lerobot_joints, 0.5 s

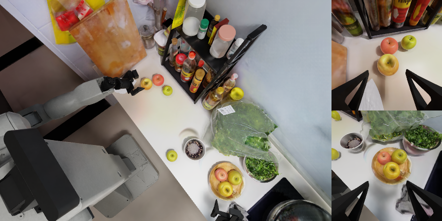R joints -7 -99 55 106 -68 5 16, 424 -488 140, 57 43 -70, 61 -80 0, 89. L joints -23 30 2 -116 27 41 2, 475 315 94, 74 -17 -66, -22 -97 0, 89. Camera 341 -112 1110, 14 18 -97, 79 -62 0
{"right_j1.pos": -7.1, "right_j2.pos": -98.8, "right_j3.pos": 54.6, "right_j4.pos": 105.7, "right_j5.pos": -68.3, "right_j6.pos": 5.4, "right_j7.pos": 15.9, "right_grip.pos": 99, "left_j1.pos": -23.3, "left_j2.pos": 30.5, "left_j3.pos": 2.1, "left_j4.pos": -116.1, "left_j5.pos": 26.9, "left_j6.pos": 41.4, "left_j7.pos": 2.1, "left_grip.pos": 99}

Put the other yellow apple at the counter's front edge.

{"right_j1.pos": -7.1, "right_j2.pos": -98.8, "right_j3.pos": 54.6, "right_j4.pos": 105.7, "right_j5.pos": -68.3, "right_j6.pos": 5.4, "right_j7.pos": 15.9, "right_grip.pos": 100, "left_j1.pos": -23.1, "left_j2.pos": 31.1, "left_j3.pos": 1.5, "left_j4.pos": -115.9, "left_j5.pos": 27.2, "left_j6.pos": 40.0, "left_j7.pos": 2.0, "left_grip.pos": 100}
